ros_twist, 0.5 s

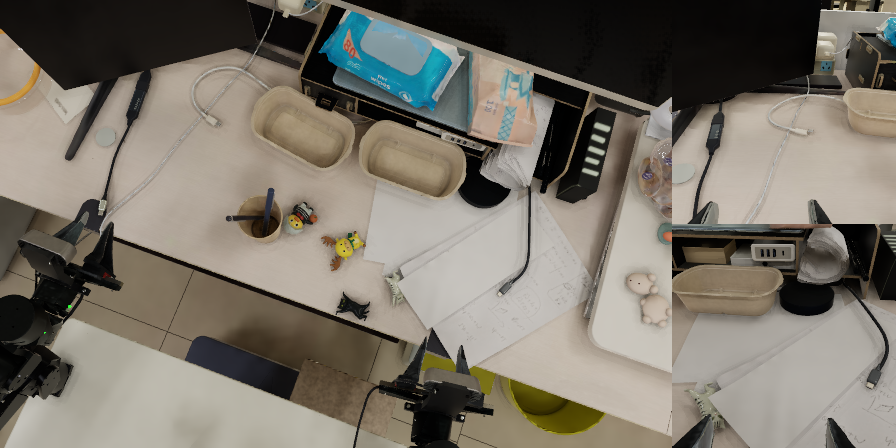R 247 -287 123, 96 12 -24, 11 -99 -4, 53. L 250 278 149, 99 -3 -12, -2 -100 9, 44. Camera 174 -139 1044, 22 7 -97, 33 -94 0

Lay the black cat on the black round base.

right_twist: {linear: {x: 0.019, y: 0.089, z: -0.043}, angular: {x: -0.47, y: 0.40, z: 0.96}}
right_gripper: {position: 0.053}
left_twist: {linear: {x: 0.028, y: -0.129, z: -0.017}, angular: {x: -0.12, y: 0.12, z: -0.05}}
left_gripper: {position: 0.036}
